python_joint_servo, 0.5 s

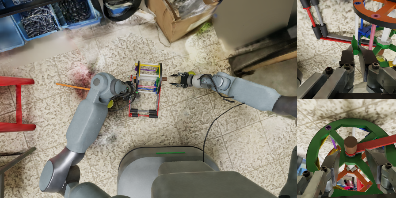R joints -1 55 -86 73 -136 -8 17, 455 -19 126, 15 70 -70, -99 7 -14, 39. L joints 52 -46 -8 -102 -159 -15 -83, 367 185 229, -1 -41 -91, 99 -14 5, 9. Camera 293 200 1105, 5 -9 -100, -1 -100 9
right.servo_j([-0.009, 0.955, -1.499, 1.276, -2.370, -0.144, 0.299])
right.gripper.move(0.039)
left.servo_j([0.915, -0.795, -0.143, -1.783, -2.768, -0.260, -1.442])
left.gripper.move(0.009)

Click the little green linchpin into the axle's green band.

right.servo_j([-0.011, 0.958, -1.499, 1.273, -2.367, -0.145, 0.297])
right.gripper.move(0.040)
left.servo_j([0.807, -0.811, -0.130, -1.576, -2.667, -0.220, -1.381])
left.gripper.move(0.000)
